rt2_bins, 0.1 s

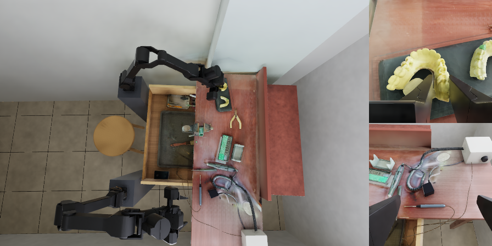R 351 -313 282, 76 -1 -65, 0 -100 1, 86. L 544 293 44, 70 -7 -72, -10 -100 0, 12. Camera 346 -103 1041, -1 18 -98, 100 2 0

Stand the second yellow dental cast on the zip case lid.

0 128 128 128 128 128 128 0 128 128 127 128 128 128 255
